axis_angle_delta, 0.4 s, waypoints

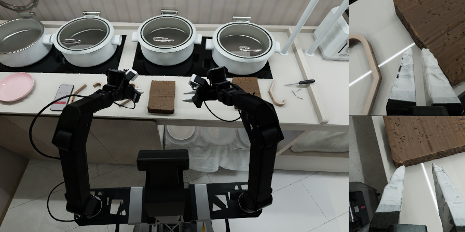R 418 -84 128, 32 78 -54, 93 -38 0, 34. L 482 126 95, 60 -47 -65, -63 -78 -1, 9. Camera -94 -30 834, 50 0 -86, -3 -100 -2

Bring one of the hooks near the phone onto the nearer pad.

right position: 0.0 0.0 0.0; rotation: 0.34 -0.64 0.69 0.1; gripper: 3.4
left position: 3.2 5.6 -3.1; rotation: -0.03 0.03 1.00 19.6; gripper: 3.4
